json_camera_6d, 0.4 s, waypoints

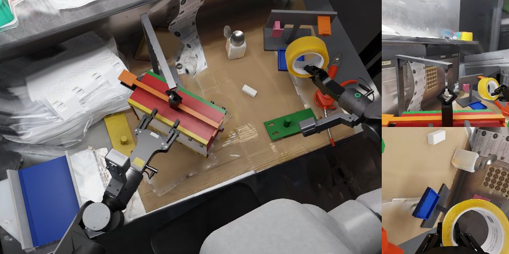R 333 -154 1051, -43 -59 68, -43 -53 -73, 19. L -63 -17 885, 49 -82 29, 87 45 -18, 53. Camera 1077, 0 -27 -96
{"right": {"position": [0.333, -0.154, 1.051], "rotation": [-0.791, 0.611, 0.022, -0.431, -0.531, -0.730], "gripper": 0.019}, "left": {"position": [-0.063, -0.017, 0.885], "rotation": [-0.016, -0.341, -0.940, 0.873, 0.453, -0.179], "gripper": 0.053}}

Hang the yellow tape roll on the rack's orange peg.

{"right": {"position": [0.366, -0.169, 1.044], "rotation": [-0.780, 0.598, 0.185, -0.469, -0.363, -0.805], "gripper": 0.000}, "left": {"position": [-0.062, -0.017, 0.885], "rotation": [-0.016, -0.342, -0.939, 0.872, 0.454, -0.181], "gripper": 0.054}}
